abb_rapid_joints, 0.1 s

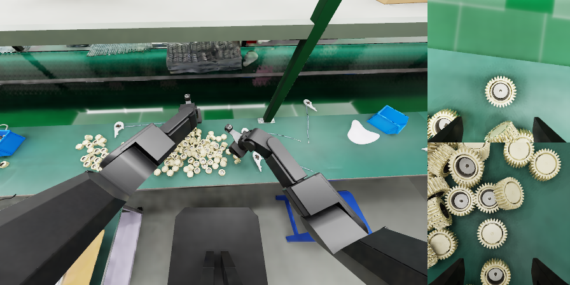R joints -14 13 27 -83 -17 26 65, 518 -74 70, 27 31 -91, 77 -64 1, 49. L joints 38 -7 -47 52 41 39 -50, 684 139 69, 43 7 -90, 17 -99 0, 50. Torso joints 20. Base. Camera 218 24 645, 50 0 -87, 0 -100 0
T_ROB_R: MoveAbsJ [-13.9,12.6,27.0,-82.7,-16.6,26.2,65.0], vmax, fine, tool0;
T_ROB_R: g_MoveTo 48.9;
T_ROB_L: MoveAbsJ [38.4,-7.4,-46.6,52.5,41.4,39.1,-49.8], vmax, fine, tool0;
T_ROB_L: g_MoveTo 50.1;
Set_torso [20.0];
Set_base [0.0,0.0,0.0];

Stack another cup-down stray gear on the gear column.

T_ROB_R: MoveAbsJ [-13.9,12.4,27.1,-82.3,-16.1,26.1,64.5], vmax, fine, tool0;
T_ROB_R: g_MoveTo 49.4;
T_ROB_L: g_MoveTo 50.6;
